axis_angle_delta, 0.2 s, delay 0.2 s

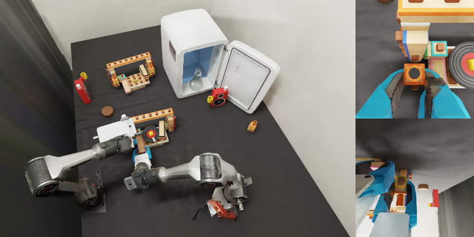R 215 109 36, 62 16 -77, -25 97 -1, 29. L 242 166 72, 48 13 -87, 25 -97 0, 29. Camera -191 -45 1030, 51 -3 -86, -3 -100 1

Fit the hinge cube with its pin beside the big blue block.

right gripper: 0.0
left position: 0.7 -0.1 0.2; rotation: -0.21 0.66 0.72 0.7; gripper: 0.0
